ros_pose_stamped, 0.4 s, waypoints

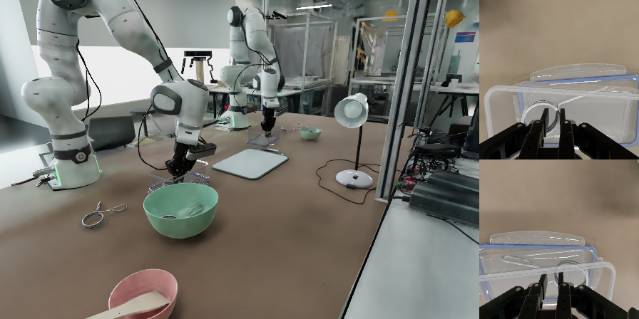R 365 -350 43, -25 -10 -96, 1 -99 10, 21. L 314 379 37, -5 8 -100, 2 -100 -8, 19. Camera 1078 -961 465, -55 76 -36, 81 58 -1
right_pose: {position: {x: 0.3649, y: -0.3504, z: 0.0429}, orientation: {x: 0.991, y: -0.001, z: -0.125, w: 0.052}}
right_gripper: {position: 0.0206}
left_pose: {position: {x: 0.3140, y: 0.3795, z: 0.0367}, orientation: {x: -0.999, y: -0.010, z: 0.027, w: 0.040}}
left_gripper: {position: 0.0194}

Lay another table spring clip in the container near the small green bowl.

right_pose: {position: {x: 0.3762, y: -0.3628, z: 0.1278}, orientation: {x: 0.988, y: 0.086, z: -0.120, w: 0.042}}
right_gripper: {position: 0.0203}
left_pose: {position: {x: 0.3133, y: 0.3785, z: 0.1020}, orientation: {x: -0.999, y: -0.008, z: 0.028, w: 0.040}}
left_gripper: {position: 0.0199}
